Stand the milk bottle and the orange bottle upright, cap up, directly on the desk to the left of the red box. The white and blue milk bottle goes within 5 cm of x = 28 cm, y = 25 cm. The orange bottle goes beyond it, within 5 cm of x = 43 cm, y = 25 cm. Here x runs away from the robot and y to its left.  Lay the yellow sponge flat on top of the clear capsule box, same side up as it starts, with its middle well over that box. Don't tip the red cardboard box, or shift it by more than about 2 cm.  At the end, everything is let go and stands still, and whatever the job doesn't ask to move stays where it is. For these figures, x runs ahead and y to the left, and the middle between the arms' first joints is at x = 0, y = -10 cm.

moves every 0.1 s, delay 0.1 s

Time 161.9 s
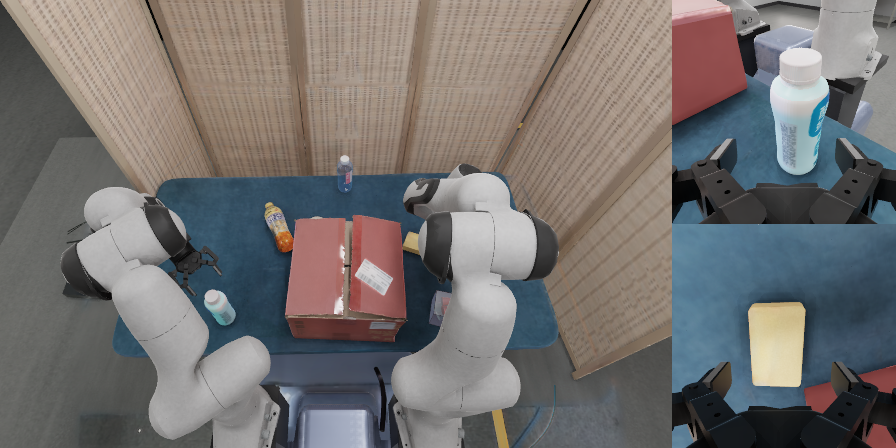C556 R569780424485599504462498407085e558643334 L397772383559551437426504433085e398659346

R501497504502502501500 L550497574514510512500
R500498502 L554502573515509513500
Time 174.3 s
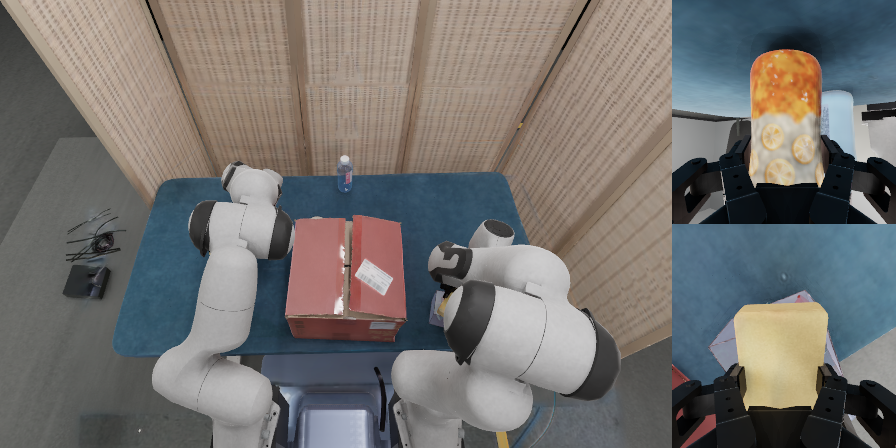C556 R581777362490598485579499439056e559633292 L403782400453540422586500449058e445675364

R497502501501500501525 L500507506499499500524
R498502501501500501513 L500507506499499500512
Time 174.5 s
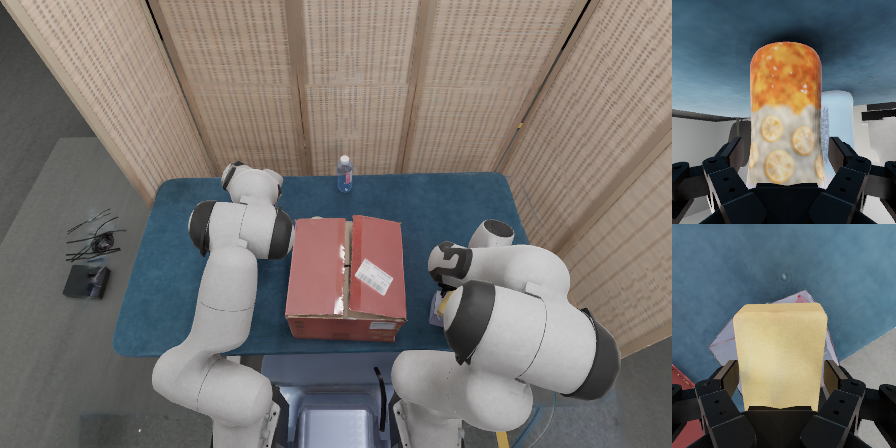C556 R581778362490598485579499439085e559633292 L403783400453541422586500449085e445675365

R498502500 L499506506
R497495499 L503500508
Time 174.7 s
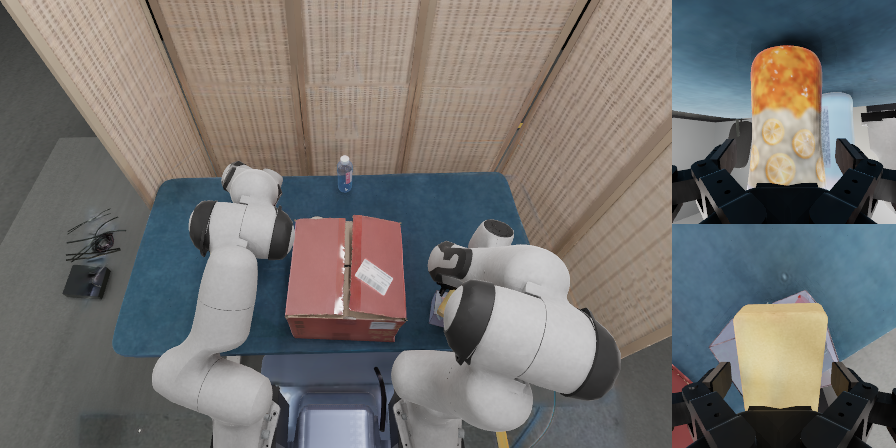C556 R581778363490598485579499439085e559633292 L403783401453541421586500449085e445676365

R497487498 L507493509
R497469498 L515478520
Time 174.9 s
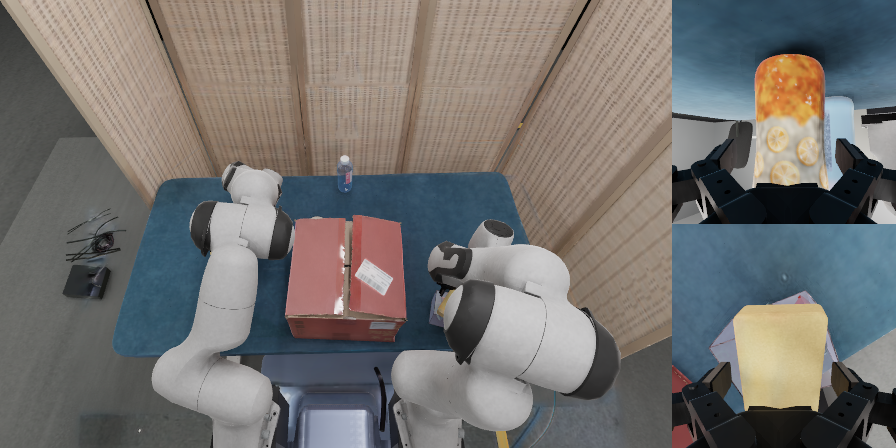C556 R581778363491598485579499439085e559633292 L403784402454541421586500449085e445677366

R497451498 L522467531
R497440499 L523462536
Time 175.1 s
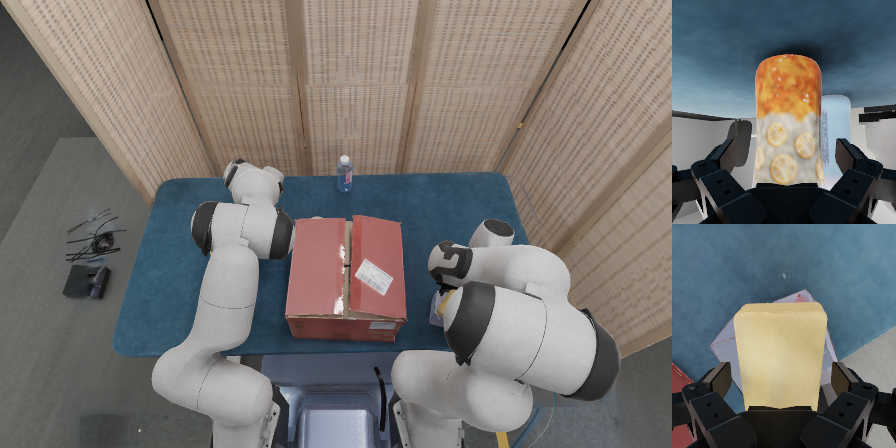C556 R581775362489598484579499439085e559634289 L405781405454540421587501450085e445678366

R498436499 L522464537
R498447496503501499500 L516473528
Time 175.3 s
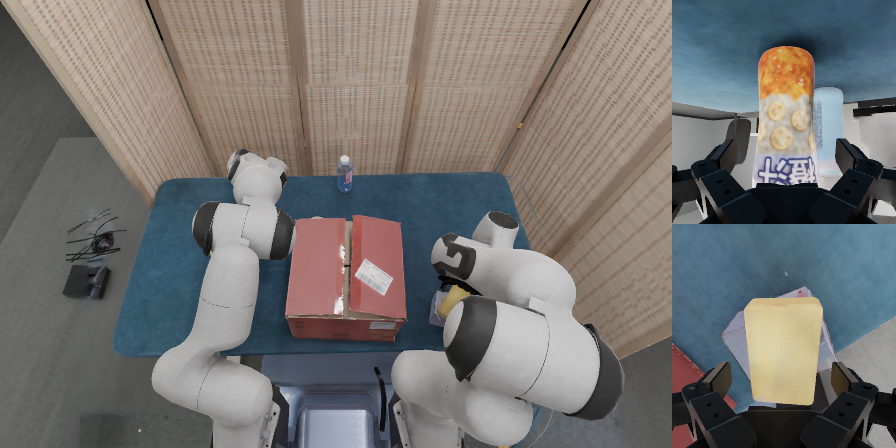C556 R580767364488598485580500439085e558634282 L409775411454541421587502451085e446680367

R499461493 L511483520
R500476492 L506491510498502499500
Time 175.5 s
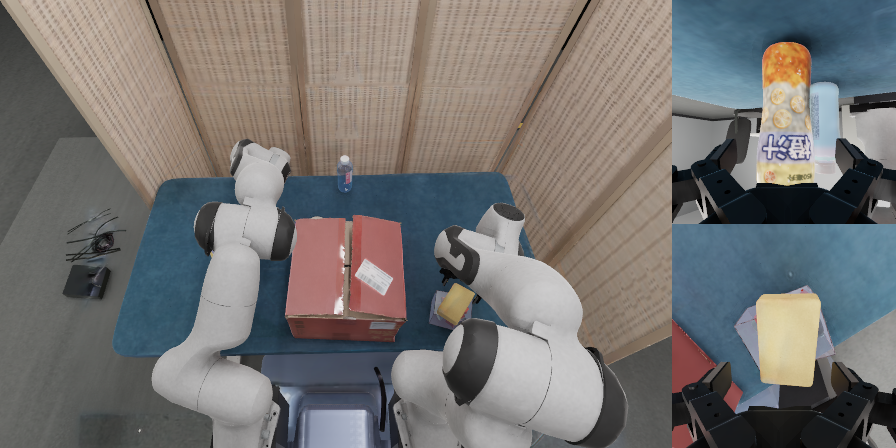C556 R580760364488598487580502439085e557635276 L411771415454541421587502451085e446681367

R501486491 L503496504497502499500
R502492491 L502497501497501499500
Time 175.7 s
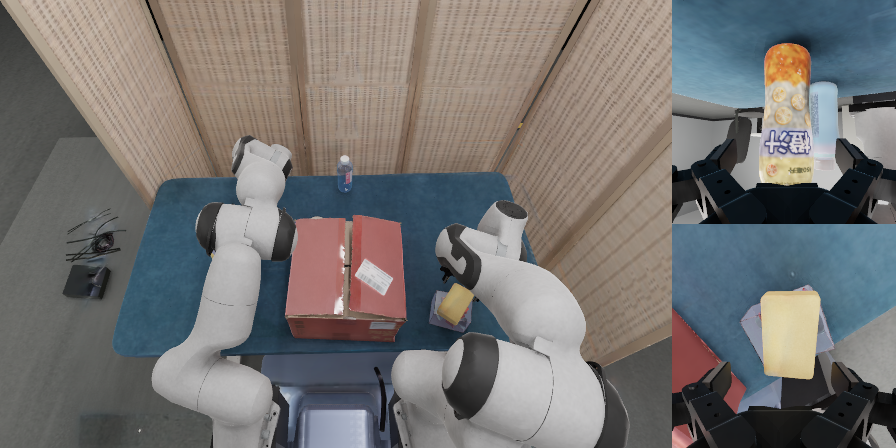C556 R579759364488598487580502439085e556636274 L411771416454541421587502450085e446682368

R502493491 L501495499497501498500
R503493491 L501494500498501498500
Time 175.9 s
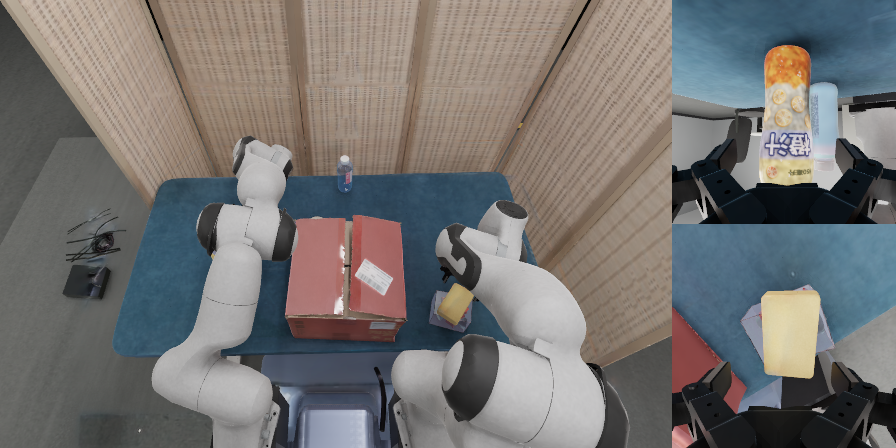C556 R579758364488598487580502439085e556636273 L412772416454541421587502450085e446683368

R503493491 L500494500
R503493493 L500494500
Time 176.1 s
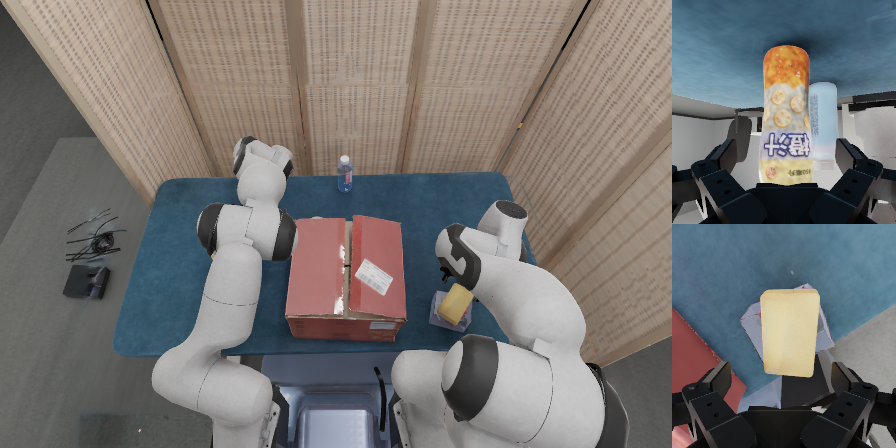C556 R579758363488598486579501439085e556636273 L412772416454541421587501450085e446683368

R503494495 L500495500
R502496497 L500496499
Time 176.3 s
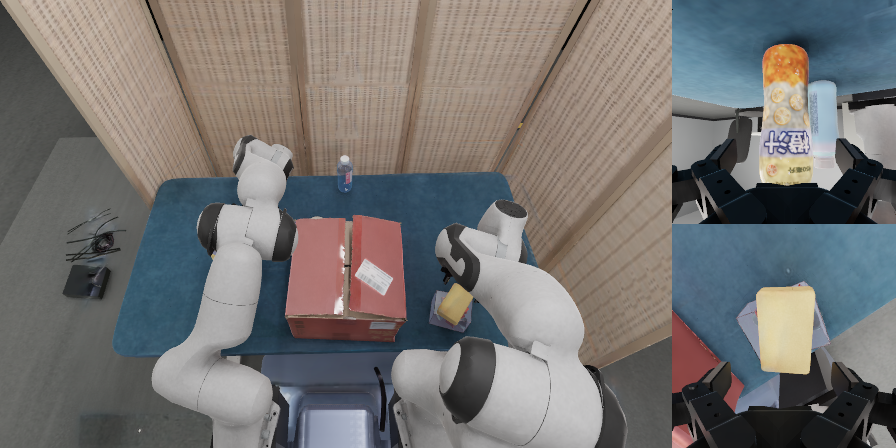C556 R580757363489598486579500439085e555637272 L412771416454540421586500450085e446683368

R500499498 L500497499
R499501498 L500498499
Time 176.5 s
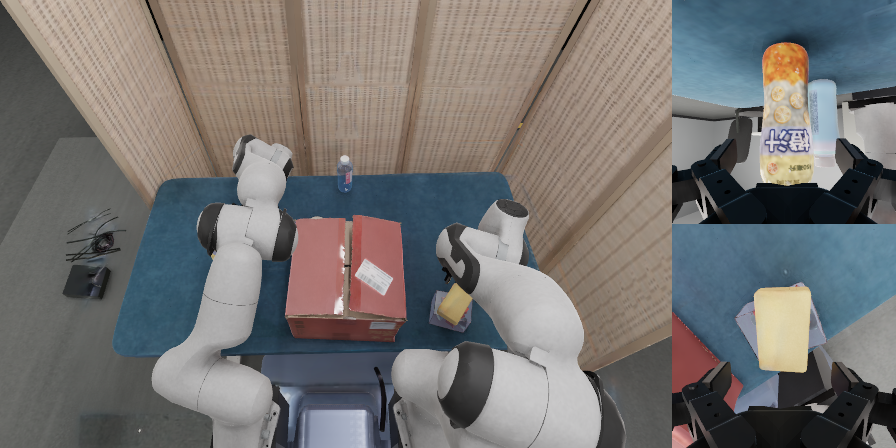C556 R580756363490599487579500438085e554637271 L412771416454540421587499450085e446683368

R498503498
R499503499
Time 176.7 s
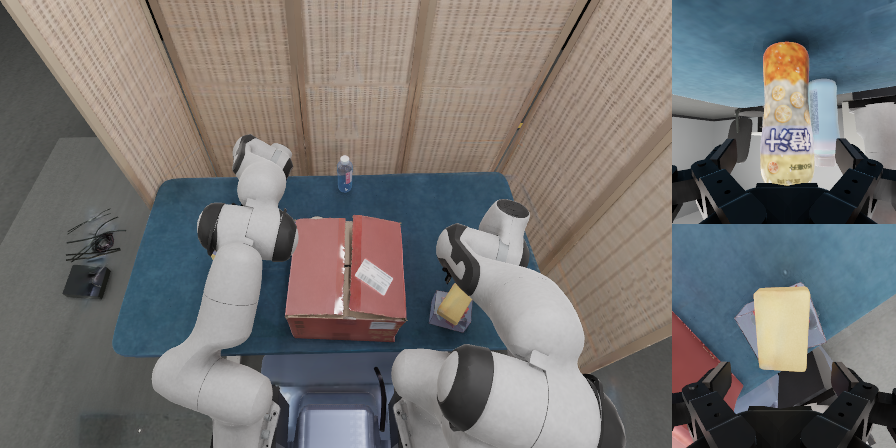C556 R580756362490599487579500438085e554637270 L412771416454540421586499450085e447683368

R499502500
hold
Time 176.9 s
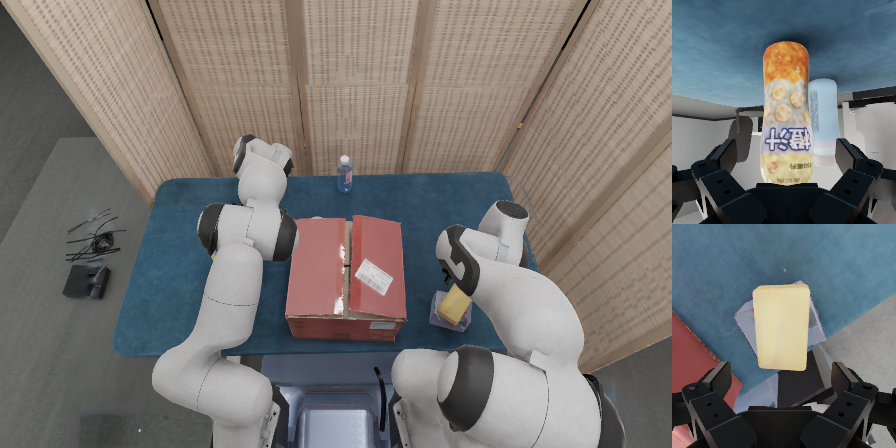C556 R580757362489598486579500438085e554637270 L412770416454540421586500450085e447683368

L499500498
L499500498
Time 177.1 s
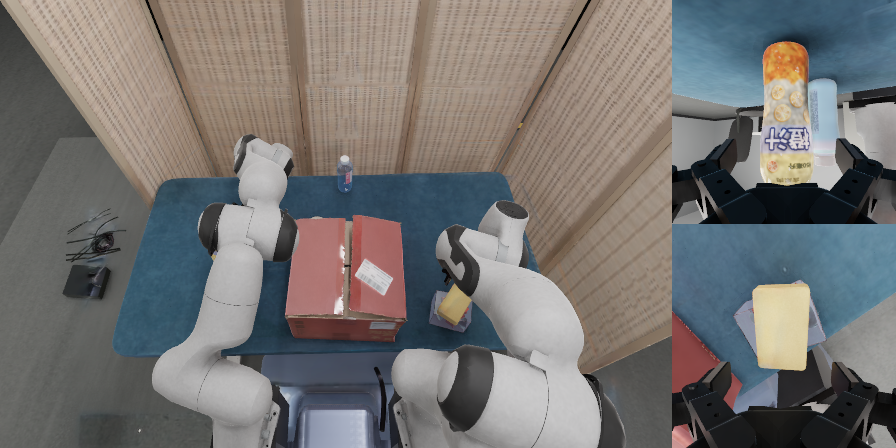C556 R580757362489598486579500438085e554637270 L412770416454540421586500450085e447683368

L499500498
L500500498
L500500498
L500500498
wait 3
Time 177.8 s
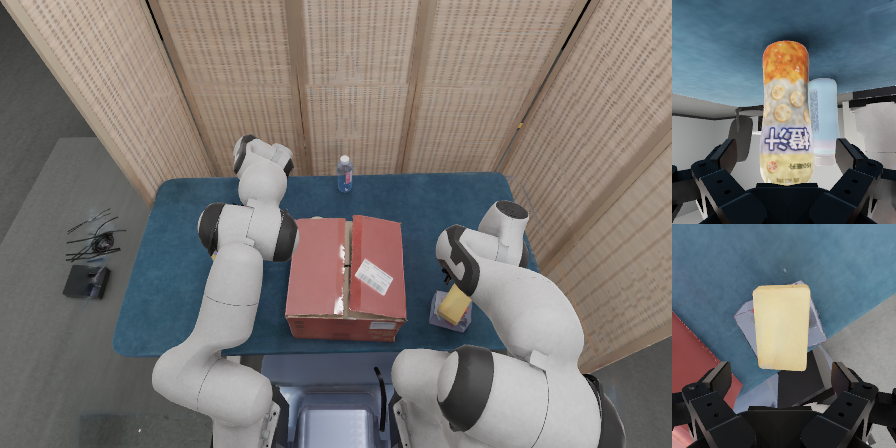C556 R580757362490599487579500438085e554637270 L412771416454540421586500450085e447683368

hold
hold
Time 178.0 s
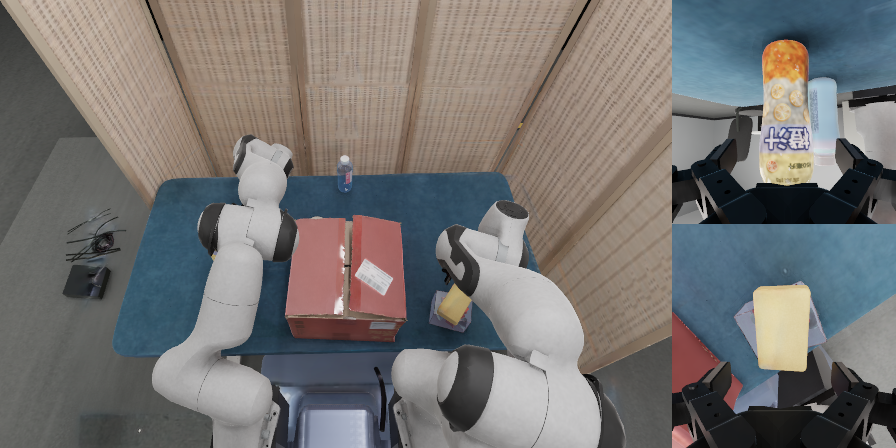C556 R580757362490599487579500438085e554637270 L412770416454540421586500450085e447683368

hold
hold
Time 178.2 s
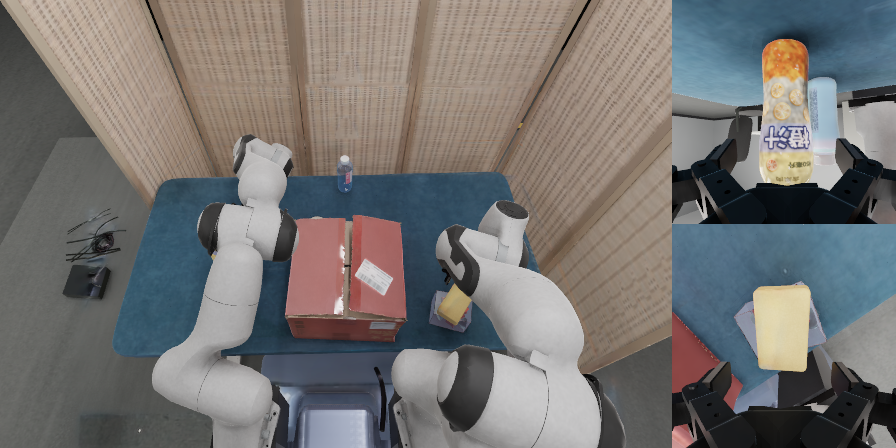C556 R580757362490599487579500438085e554637270 L412770416454540421586500450085e447682368

L500502501
L500502501
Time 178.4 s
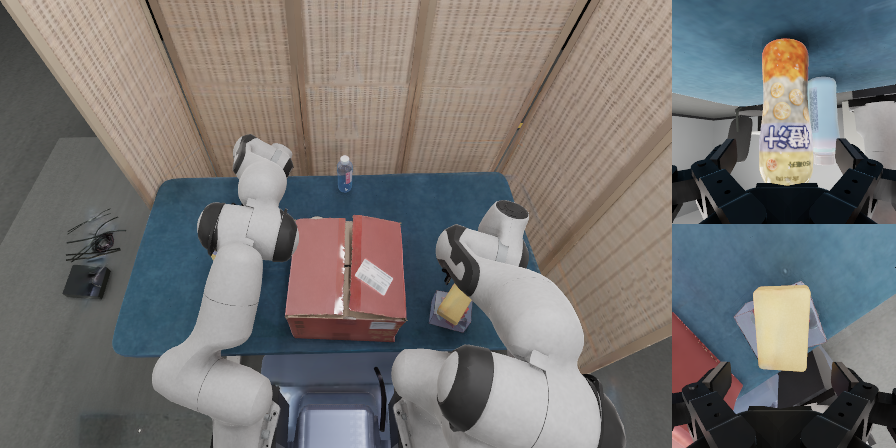C556 R580757362490599487579500438085e554637270 L412770416454540421586500450085e447682368

done
